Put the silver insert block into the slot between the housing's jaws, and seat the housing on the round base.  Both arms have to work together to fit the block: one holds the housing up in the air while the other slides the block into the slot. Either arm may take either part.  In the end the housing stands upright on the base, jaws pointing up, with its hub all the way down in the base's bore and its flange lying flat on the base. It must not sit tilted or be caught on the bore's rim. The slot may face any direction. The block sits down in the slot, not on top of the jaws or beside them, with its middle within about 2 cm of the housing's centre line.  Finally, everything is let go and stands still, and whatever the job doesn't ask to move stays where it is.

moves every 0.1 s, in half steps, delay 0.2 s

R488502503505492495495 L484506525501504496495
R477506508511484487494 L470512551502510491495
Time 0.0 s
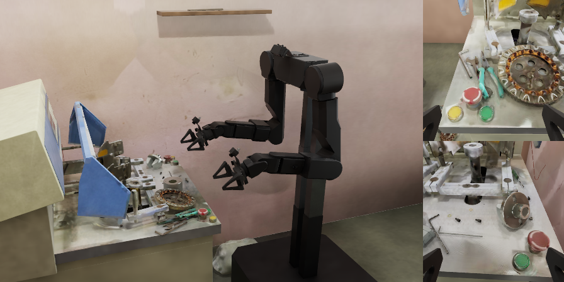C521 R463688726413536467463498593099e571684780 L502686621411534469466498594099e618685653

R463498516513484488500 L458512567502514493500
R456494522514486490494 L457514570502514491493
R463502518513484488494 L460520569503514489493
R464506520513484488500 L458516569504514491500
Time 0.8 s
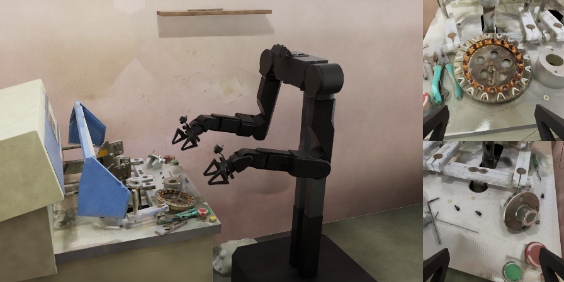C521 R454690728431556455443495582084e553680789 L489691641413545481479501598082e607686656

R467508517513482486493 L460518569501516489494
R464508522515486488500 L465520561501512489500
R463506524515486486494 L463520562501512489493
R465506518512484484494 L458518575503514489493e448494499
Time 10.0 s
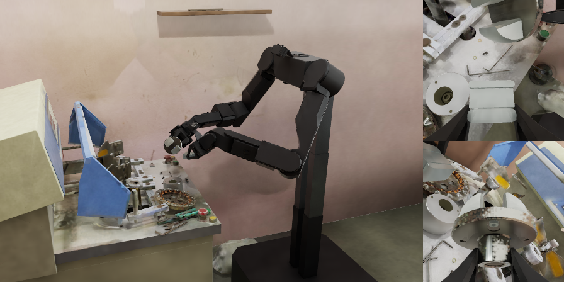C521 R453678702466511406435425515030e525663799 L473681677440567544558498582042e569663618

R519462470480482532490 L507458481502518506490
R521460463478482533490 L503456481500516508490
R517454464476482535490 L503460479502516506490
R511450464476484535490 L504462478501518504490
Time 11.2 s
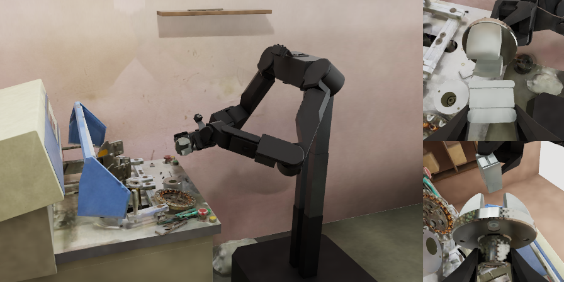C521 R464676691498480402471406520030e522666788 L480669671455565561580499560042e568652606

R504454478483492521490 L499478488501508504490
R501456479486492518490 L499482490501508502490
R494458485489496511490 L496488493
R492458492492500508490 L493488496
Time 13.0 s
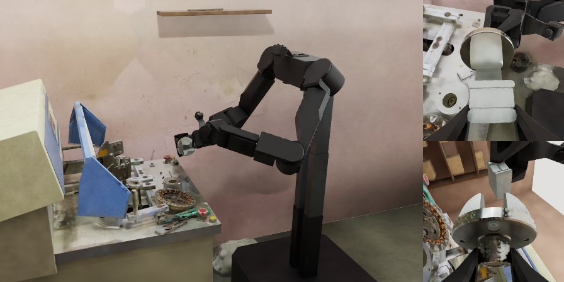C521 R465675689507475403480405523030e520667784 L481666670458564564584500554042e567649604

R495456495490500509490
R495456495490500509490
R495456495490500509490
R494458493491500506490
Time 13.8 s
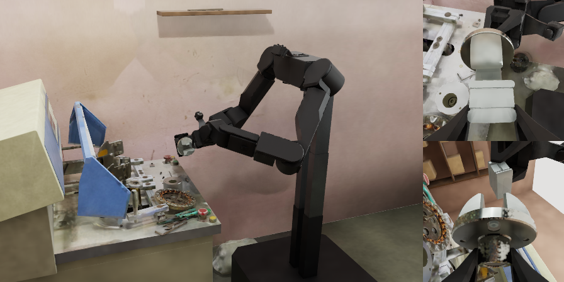C521 R465675689506475403479405523030e520667784 L480666669458564565584500555042e567649604

R495458495491500506490 L490524534505498495490
R495458495491500506490 L490516532
R495456495489500507490 L489514528
R495456495490500509490 L490514523
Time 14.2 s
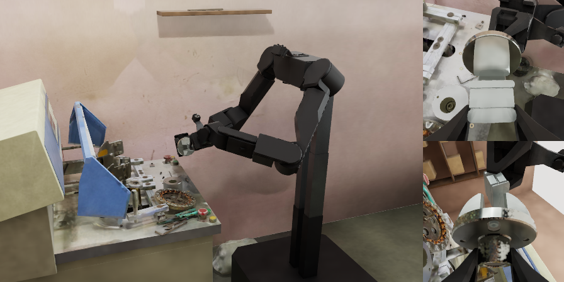C521 R465675689506475403480405523030e520667784 L477669672456563565582497558042e566651606

R495456495490500509490 L492514523499500498490
R496456493489500507490 L496516522497502497490
R498454492490498509490 L499518521497502497490
R500452492490498509490 L501516520493502496490
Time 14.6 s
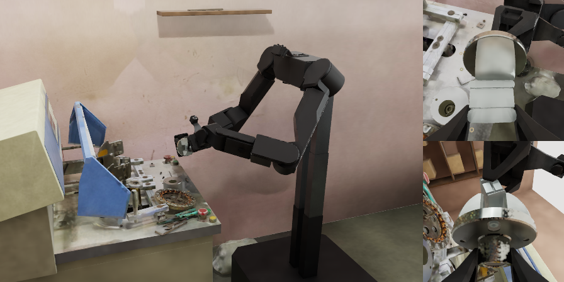C521 R465675689506475403480405523030e520667784 L475671673456564563581497559042e564652608

R497452490490498509490 L504520514489502490490
R499450490490498509490 L504516515487504491490
R498446492488498509490 L504512515489502490490
R500444492488498509490 L505512517491502490490
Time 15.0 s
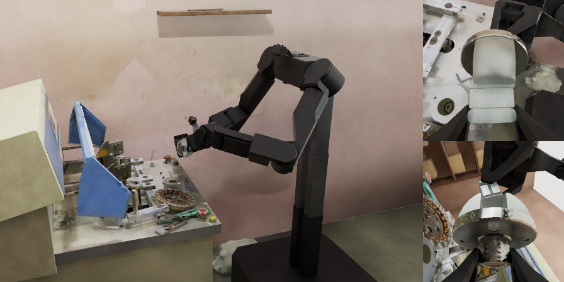C521 R465676689505476403479405522030e520667784 L475673674458568560581498559042e562651609

R500444492488498509490 L505510517494502491490
R500444492489498511490 L505510517494502493490
R500442492489498511490 L505510517494504493490
R500442492489498511490 L505508517494504491490
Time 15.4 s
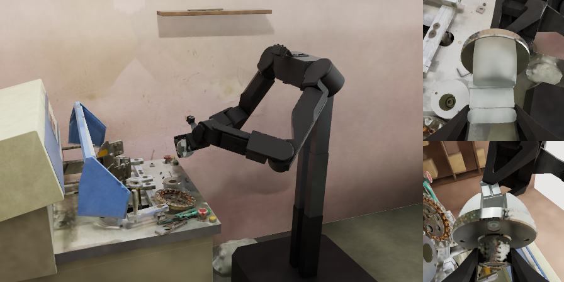C521 R465677689505477403478405522030e520667784 L474673675461574555580498559042e559650610

R500442492487498512490 L504508515494502491490
R498442492486498510490 L504508515494502493490
R498444492488498509490 L503508512494502493490
R496446493488500509490 L503508512494502493490
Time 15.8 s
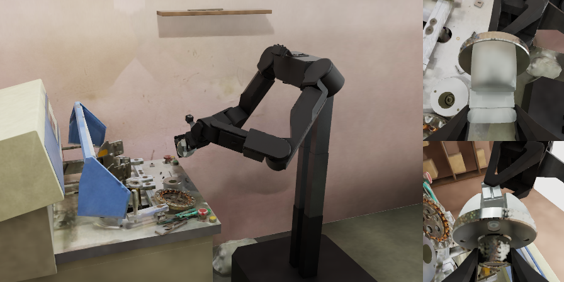C521 R465677689506476403479405522030e520667784 L474673676465578552581498559042e557648611

R496444493488500509490 L503506512494502493490
R498444492488500509490 L504506514492502492490
R498444492488498509490 L502504514489502490490
R498446492488498509490 L498500517492502492490e473472499
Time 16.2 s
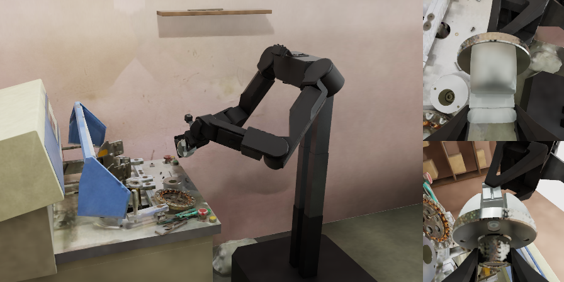C521 R465677689506476403479405522030e520667784 L474673676467581548581498559042e554647612

R496446493488500509490 L494496518497502495490e474468497
R496446493488500509490 L497496505
R497446495488500509490
R497448495488498509490
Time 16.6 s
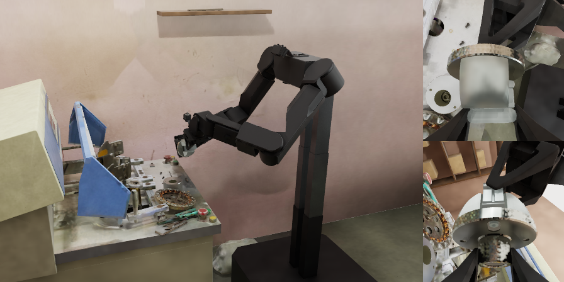C521 R465676689506476403479405522030e520667784 L474672679472585544582497557042e550643612

R497448495488498509490
R496448493488500509490
R494450493490500509490
R496450493489500507490
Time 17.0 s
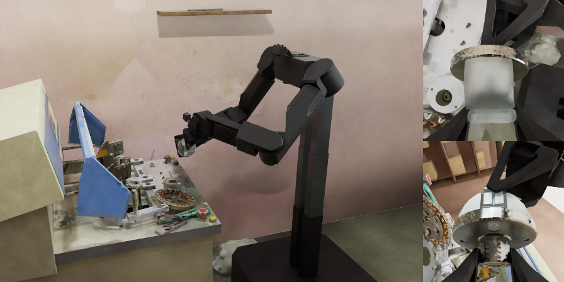C521 R465676689507476403479405522030e520667784 L474672679472585544582497557042e550642612

R496450493490500509490
R497448495488500509490
R497448495488498509490
R497450495488498509490
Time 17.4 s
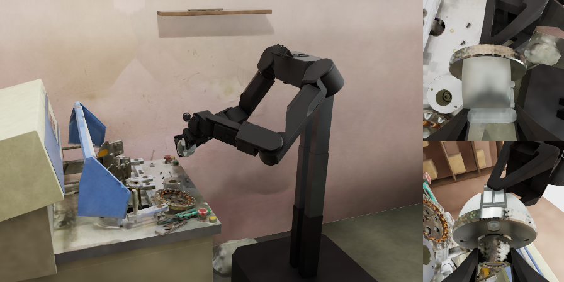C521 R465676689506476403479405522030e520667784 L474672679472585544582497557042e550642612

R494450493490500509490
R494450493489500507490
R494450493489500507490
R494450493488500509490
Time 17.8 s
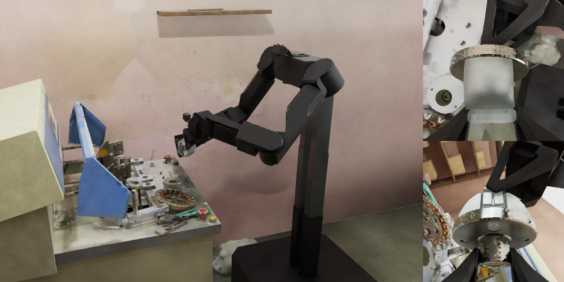C521 R465676689506476403479405522030e520667784 L474672679472585544582497557042e550642612

R495448495488500509490
R496450493489500507490
R494452493489500507490
R497448495488500509490
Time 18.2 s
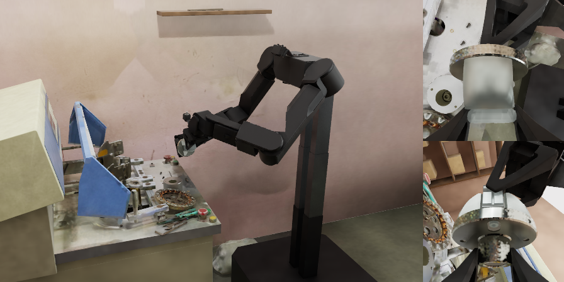C521 R465676689506476403480405522030e520667784 L474672679472585544582497557042e550642612

R497450495488500509490
R497450495490498509490
R496450493489498507490
R497450495490500509490
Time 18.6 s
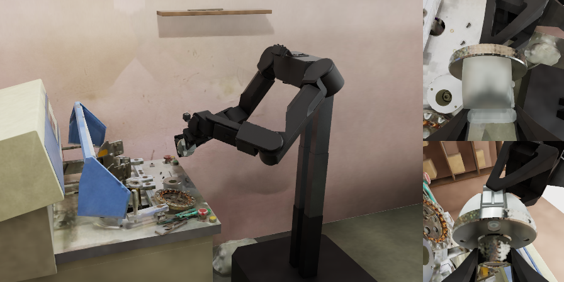C521 R465676689506476403480405522030e520667784 L474672679472585544582497557042e550642612

R495450495488500509490
R497450495488500509490
R497450495489500507490
R495452495489500507490
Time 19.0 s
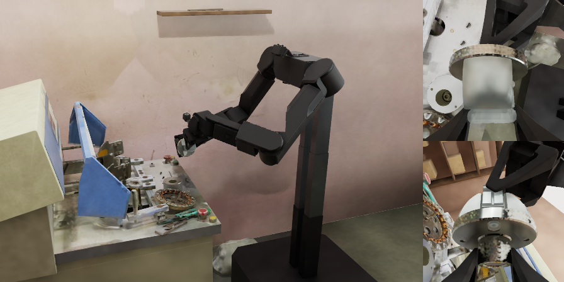C521 R465676689506476403480405523030e520667784 L474672679472585544582497557042e550642612

R497450495490498509490
R497450495488500509490
R495450495488500509490
R495452495489500507490
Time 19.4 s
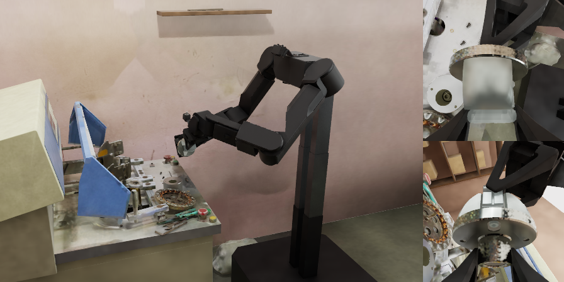C521 R465676689506476403479405522030e520667784 L474672679472585544582497557042e550642612

R495452495489500507490
R495452495489500507490 L500500500500500500520
R495452495490500509490 L500500500500500500520
R495450495490500509490 L500500500500500500518
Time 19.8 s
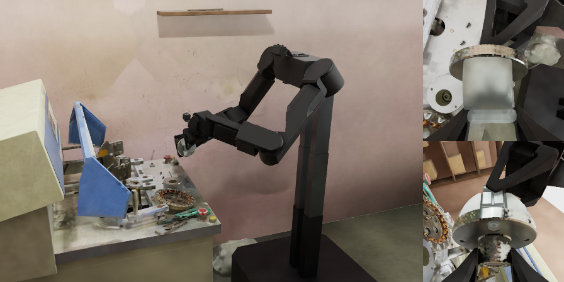C521 R465676689506476403479405522030e520667784 L474672679472585544582497557042e550642612

R495450495488500509490
R495450495488500509490
R495450495490500509490
R495452495489500507490
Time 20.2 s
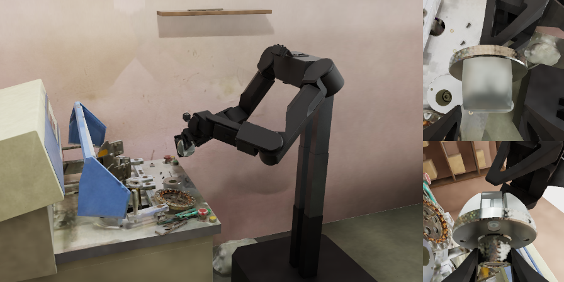C521 R465676689506476403479405522030e520667784 L474672679472585544582497557059e550642612

R495450495490500509490 L497498503513498509506
R497450495488500509490 L495496503526498520506
R497450495488500509490 L500504494529498521508
R497450495490498509490 L503506487528496519506
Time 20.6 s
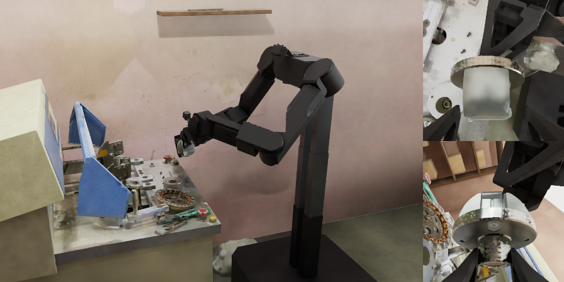C521 R465676689506476403479405522030e520667784 L473671681468580551582497557063e551643612

R497450495490498509490 L497498490529496521508
R497450495488500509490 L498498492529498523506
R493450496488500509490 L497502490529496521508
R495450495489500507490 L497506488528496519506
